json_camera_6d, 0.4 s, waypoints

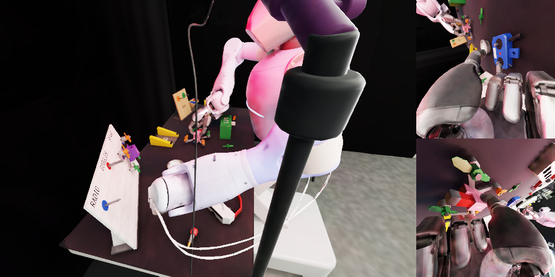R -59 -25 1027, -10 97 24, 95 17 -28, 27, tips -51 -71 199, -48 -107 199, -28 -74 101, -8 -76 93, 11 -84 84. L -126 173 653, 29 7 95, -72 67 17, 41, tips -51 70 197, -49 121 196, -28 79 96, -7 80 91, 13 87 82. Camera 597, 0 -83 -55
{"right": {"position": [-0.059, -0.025, 1.027], "rotation": [0.307, -0.197, 0.931, 0.946, 0.171, -0.276], "gripper": 0.027, "thumb": [-0.051, -0.071, 0.199], "index": [-0.048, -0.107, 0.199], "middle": [-0.028, -0.074, 0.101], "ring": [-0.008, -0.076, 0.093], "little": [0.011, -0.084, 0.084]}, "left": {"position": [-0.126, 0.173, 0.653], "rotation": [0.625, 0.741, -0.244, -0.724, 0.668, 0.172], "gripper": 0.041, "thumb": [-0.051, 0.070, 0.197], "index": [-0.049, 0.121, 0.196], "middle": [-0.028, 0.079, 0.096], "ring": [-0.007, 0.080, 0.091], "little": [0.013, 0.087, 0.082]}}

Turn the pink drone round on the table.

{"right": {"position": [-0.060, -0.025, 1.028], "rotation": [0.314, -0.195, 0.929, 0.943, 0.174, -0.282], "gripper": 0.019, "thumb": [-0.051, -0.071, 0.199], "index": [-0.048, -0.107, 0.199], "middle": [-0.028, -0.074, 0.101], "ring": [-0.008, -0.076, 0.093], "little": [0.011, -0.084, 0.084]}, "left": {"position": [-0.121, 0.181, 0.651], "rotation": [0.555, 0.753, -0.354, -0.759, 0.632, 0.156], "gripper": 0.040, "thumb": [-0.051, 0.070, 0.197], "index": [-0.049, 0.121, 0.196], "middle": [-0.028, 0.079, 0.096], "ring": [-0.007, 0.080, 0.091], "little": [0.013, 0.087, 0.082]}}
